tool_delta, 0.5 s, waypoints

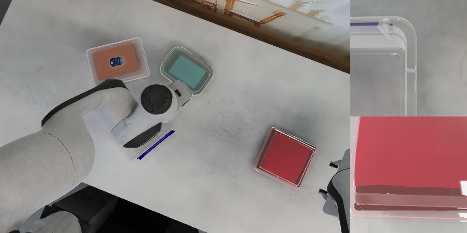R 464 857 -113, -22 97 10, 41 0 91, 77. L -38 881 96, 2 100 1, 78 -2 63, 7. Camera 973, 0 100 9, 100 0 0

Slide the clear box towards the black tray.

R500500500500500500501 L469543505502501483495
